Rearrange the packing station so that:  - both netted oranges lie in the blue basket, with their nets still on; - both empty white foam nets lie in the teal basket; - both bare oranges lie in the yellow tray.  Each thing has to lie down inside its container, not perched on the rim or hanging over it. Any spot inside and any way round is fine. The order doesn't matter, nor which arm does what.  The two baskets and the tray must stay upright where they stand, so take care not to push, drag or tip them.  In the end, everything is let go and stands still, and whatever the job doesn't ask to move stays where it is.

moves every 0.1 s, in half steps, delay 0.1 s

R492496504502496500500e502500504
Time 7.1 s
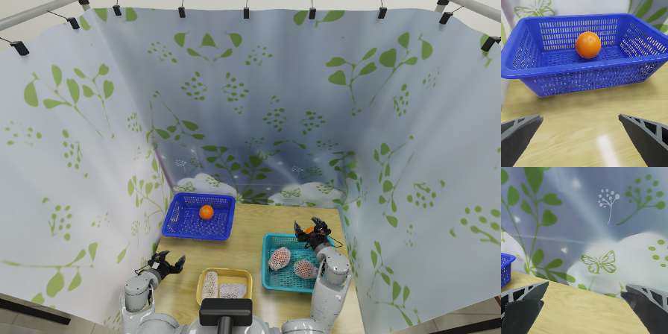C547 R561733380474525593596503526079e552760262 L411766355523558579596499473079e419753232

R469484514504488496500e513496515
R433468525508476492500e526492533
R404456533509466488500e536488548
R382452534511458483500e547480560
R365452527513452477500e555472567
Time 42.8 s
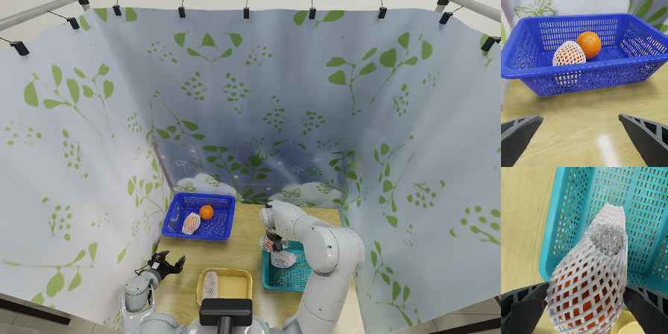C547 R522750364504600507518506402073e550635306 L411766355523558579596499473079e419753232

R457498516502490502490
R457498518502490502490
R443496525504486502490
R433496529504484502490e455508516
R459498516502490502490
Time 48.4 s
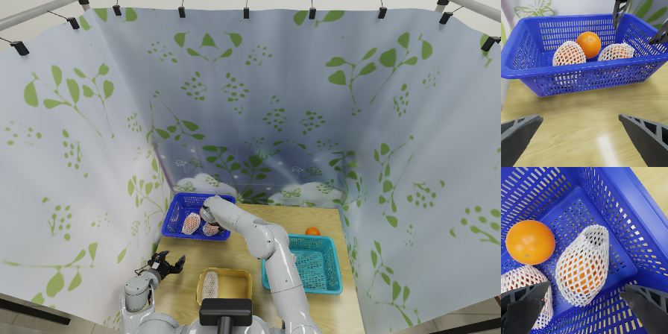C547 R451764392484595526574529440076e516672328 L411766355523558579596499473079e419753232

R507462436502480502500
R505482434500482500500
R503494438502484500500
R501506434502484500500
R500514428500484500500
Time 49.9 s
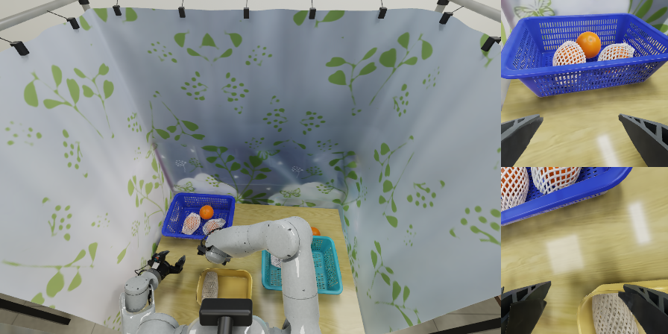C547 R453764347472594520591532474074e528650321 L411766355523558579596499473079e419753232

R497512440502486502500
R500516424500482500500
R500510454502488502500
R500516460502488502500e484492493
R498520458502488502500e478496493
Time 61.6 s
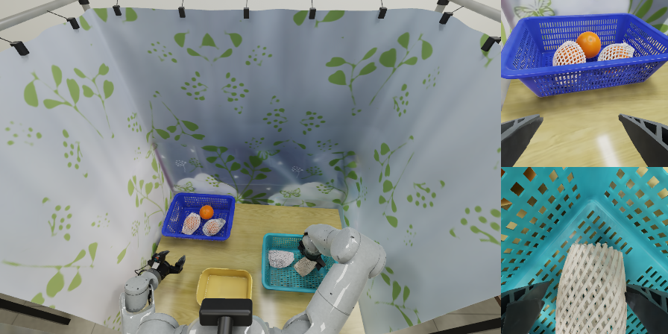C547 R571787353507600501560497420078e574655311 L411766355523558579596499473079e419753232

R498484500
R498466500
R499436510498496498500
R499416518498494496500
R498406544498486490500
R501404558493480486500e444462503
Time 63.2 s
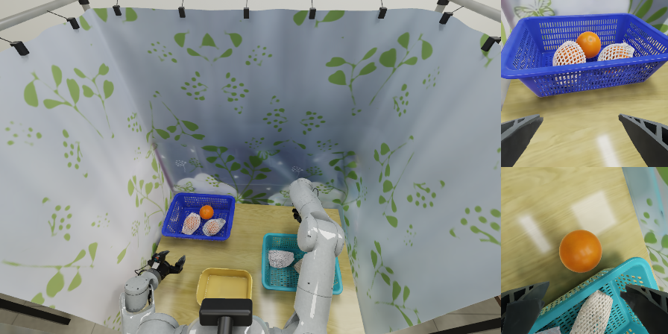C547 R574759386531594489581468451078e552660325 L411766355523558579596499473079e419753232

R504522508496494496500
R502522504494496496500
R502518504
R500518504498496498500e508522506
R502516504e512520503
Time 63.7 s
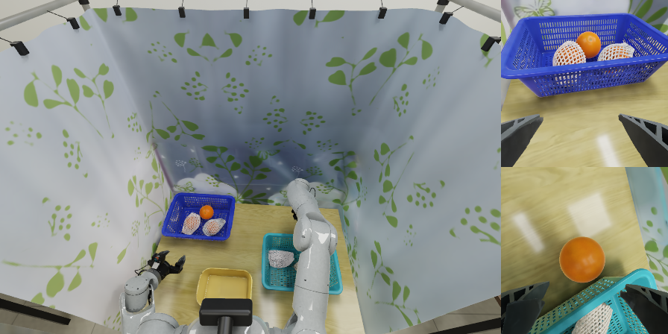C547 R575763388535593487582463456078e551667328 L411766355523558579596499473079e419753232

R500516504498498500500
R504514502
R502510500
R498504500
hold
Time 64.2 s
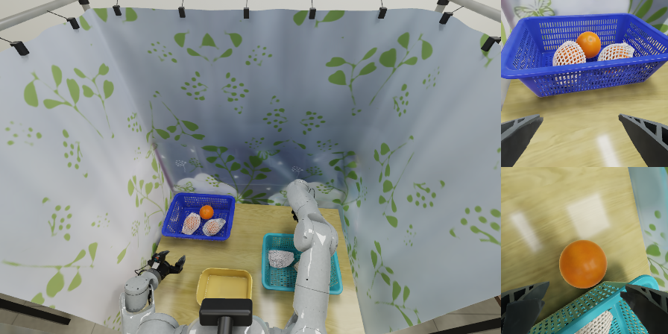C547 R576766389536593487582462457078e552670329 L411766355523558579596499473079e419753232

hold
R498504498
R498504498
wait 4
R506518500498498500500
R512536497
R514544495
R516542495
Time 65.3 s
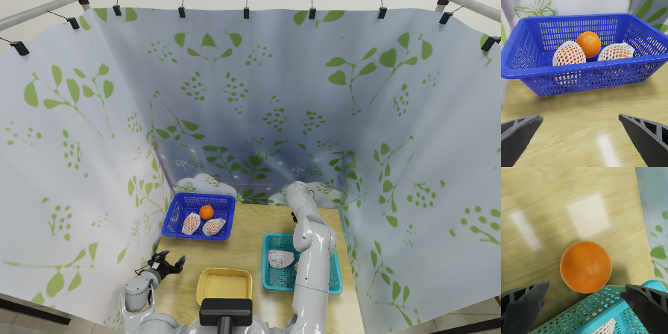C547 R576770389536592486583462459078e552673330 L411766355523558579596499473079e419753232

R518536495
R518530495
R516524497
R512518497
R510512498
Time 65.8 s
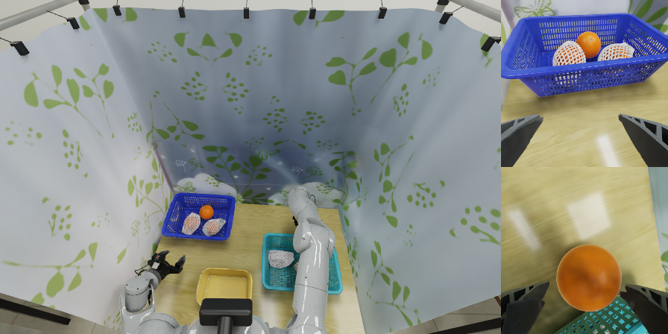C547 R579779388535592486583462459078e553679331 L411766355523558579596499473079e419753232

R510510498
R510512498
R510512498
R512512499
R510508500
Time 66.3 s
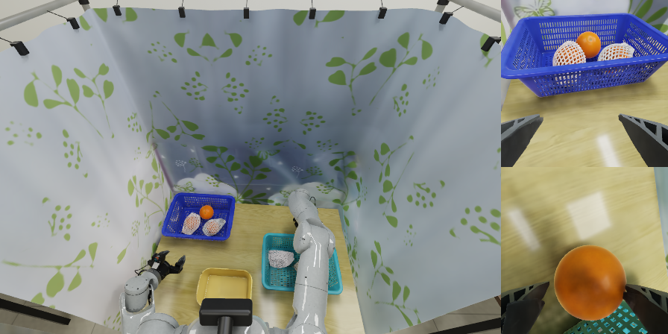C547 R580782388536592486583462459078e553680331 L411766355523558579596499473079e419753232

R506506498500502500460
R502504498500502500460
R498504498500502502460e490500502
R498504498500502502460e490498502
R500504498500500500460
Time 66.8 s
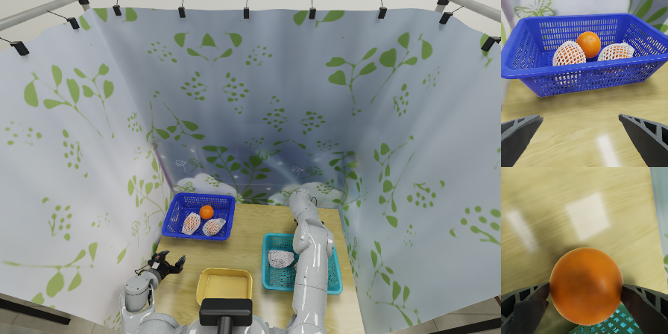C547 R581782388536592486582461459070e552681331 L411766355523558579596499473079e419753232

R498504498
R498504498
R498504498
R498504498
R498504498
R498504498
R498504498
R498504498
R498504498
R498504498
R498504498500500502514
R498504498500500502510
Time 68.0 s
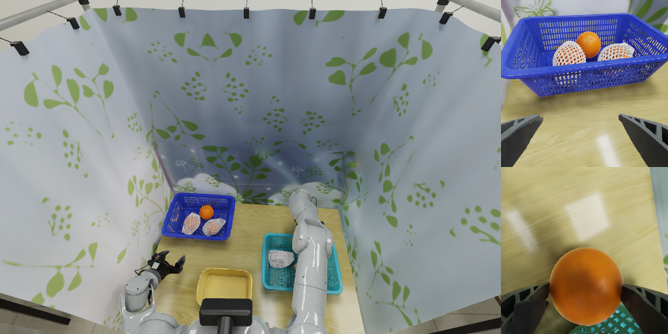C547 R581782388536592486583461459071e552681331 L411766355523558579596499473079e419753232

R494494500500502502508
R492480502
R486462507
R483448511
R483448513
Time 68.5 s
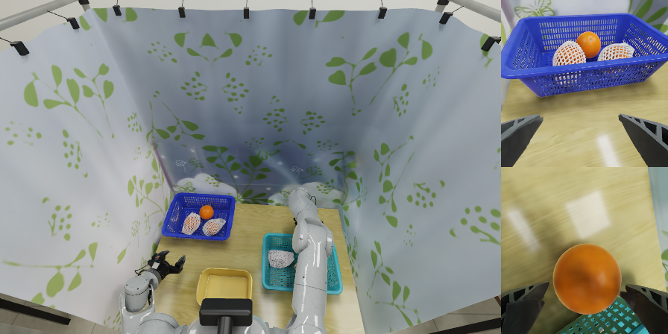C547 R579778388535592485582462458078e551678331 L411766355523558579596499473079e419753232

R485454511
R482454509
R483450511
R488468509
R496486506
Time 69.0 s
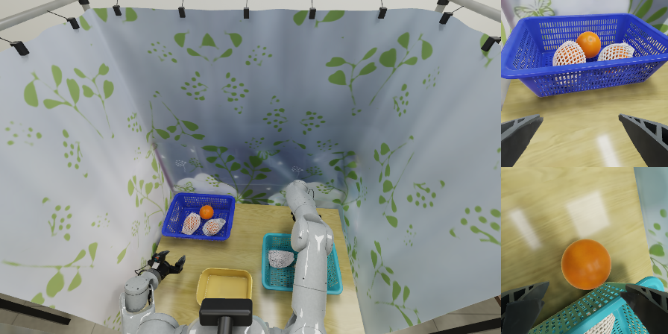C547 R575767389535592486583462458078e550672330 L411766355523558579596499473079e419753232

R500496502
R500496502
R500496502
R500496502
R500496502
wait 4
R502500500500504500500
R502500502502508500500
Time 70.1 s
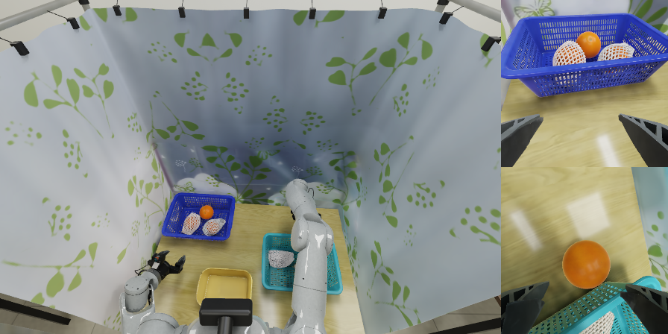C547 R575766390535593486582462458078e549672330 L411766355523558579596499473079e419753232

R504502504502516500500
R504504502500524502500
R506504506502528502500
R508506506502530500500
R510506503500528500500
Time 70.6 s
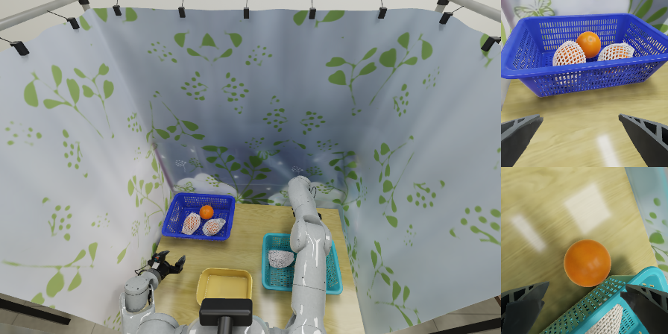C547 R575765391532593481574464443078e549677331 L411766355523558579596499473079e419753232

R506510502500524500500
R506510500500514500500
R504508498
R502504498
R502502498
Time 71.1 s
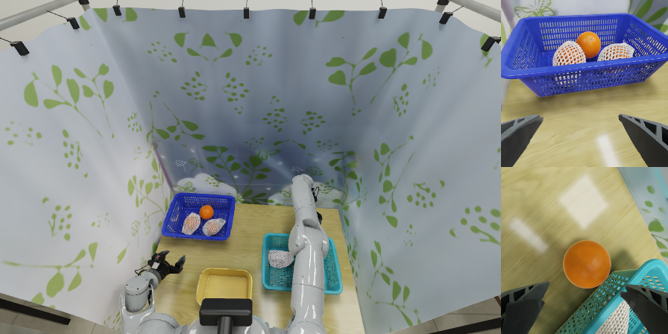C547 R576766392529593478566464434078e549686332 L411766355523558579596499473079e419753232

R502502496
R502502498
hold
hold
hold
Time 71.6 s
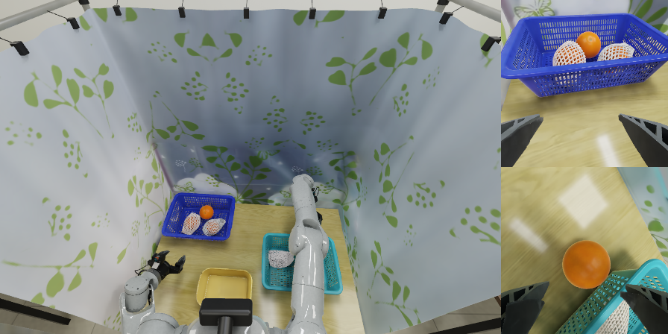C547 R576766392529593477565464434078e550686332 L411766355523558579596499473079e419753232

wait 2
R506518494500494500500
R513536489500488500500
R517538485500488500500
R515532489500492500500
R510516494
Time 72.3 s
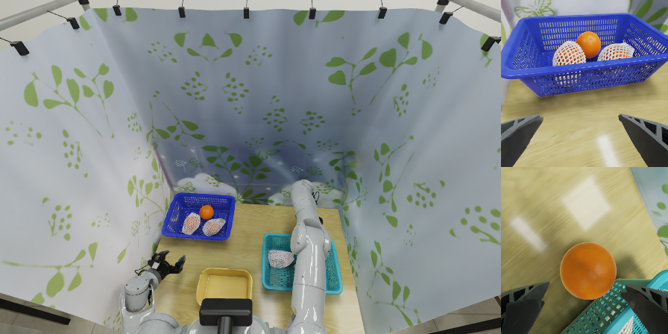C547 R578774390530593480571464439078e551684332 L411766355523558579596499473079e419753232

R508516496
R510522496
R512524493
R510520496
R506514498
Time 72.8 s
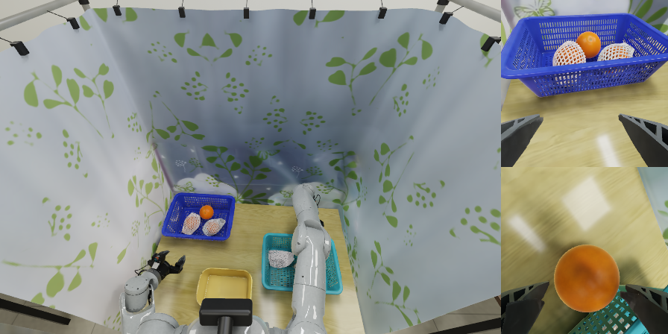C547 R580778388530593480571464439078e552686332 L411766355523558579596499473079e419753232

R506512500
R506512500
R506512498
R506512498
R506508498
